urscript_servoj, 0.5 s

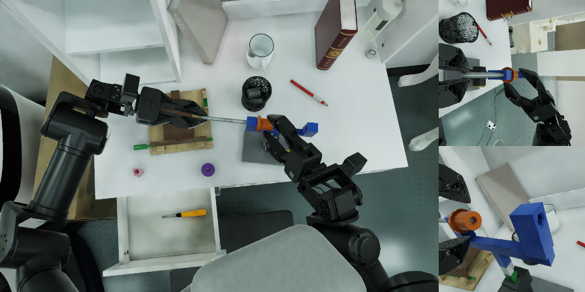R joints 26 -22 16 -148 -113 -17 -44, 398 -103 236, 81 40 -44, -52 12 -85, 52. L joints -39 42 -39 -85 31 7 -78, 438 59 230, -20 -92 -34, -98 21 0, 10. Camera 201 41 1003, 20 -2 -98, -10 -99 0
servoj([0.4573, -0.3788, 0.2720, -2.5775, -1.9740, -0.2909, -0.7654]) # right
rq_move(112) # right
servoj([-0.6754, 0.7259, -0.6890, -1.4876, 0.5391, 0.1215, -1.3661]) # left
rq_move(229) # left

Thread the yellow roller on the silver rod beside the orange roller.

servoj([0.6075, -0.4604, 0.1851, -2.6789, -1.9878, -0.2635, -0.7272]) # right
rq_move(110) # right
rq_move(255) # left
